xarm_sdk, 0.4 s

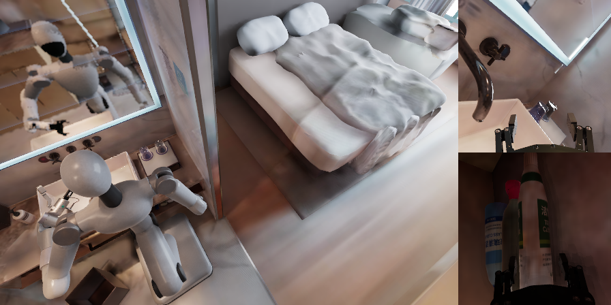R 248 -225 49, 73 46 -50, -14 -62 -77, 59. L 379 202 548, 63 -77 8, -62 -44 65, 70. Camera -590 -248 1730, 47 -29 -84, -52 -85 0
right.set_servo_cartesian([247.5, -224.8, 48.9, -122.9, -23.2, -43.7])
right.set_gripper_position(713)
left.set_servo_cartesian([378.8, 202.1, 547.5, 83.4, -49.1, 44.0])
left.set_gripper_position(841)

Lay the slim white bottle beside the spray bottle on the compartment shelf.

right.set_servo_cartesian([149.6, -248.8, 51.0, -123.9, -21.3, -44.8])
right.set_gripper_position(850)
left.set_servo_cartesian([378.6, 202.0, 547.6, 83.4, -49.1, 44.1])
left.set_gripper_position(844)
